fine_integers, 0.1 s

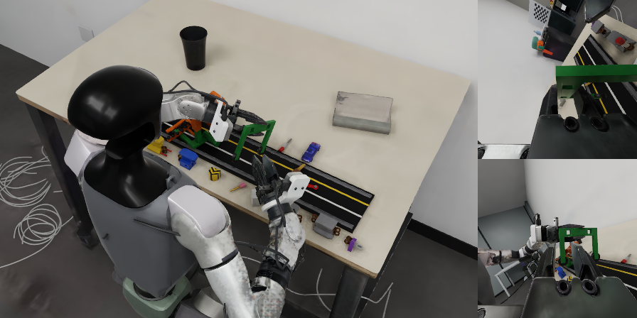R 240 -107 172, 55 75 37, 81 -37 -46, 22. L 325 -57 173, 42 -86 -29, -41 10 -91, 22. Camera -354 -464 923, 56 39 -73, 57 -82 0
23996,-10720,17189,-12974,-2793,-14646,2210,32534,-5669,17265,-9497,22712,-18292,2190

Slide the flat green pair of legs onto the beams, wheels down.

23994,-10723,17182,-12963,-2798,-14650,2247,33007,-4936,17344,-8378,23292,-15738,0
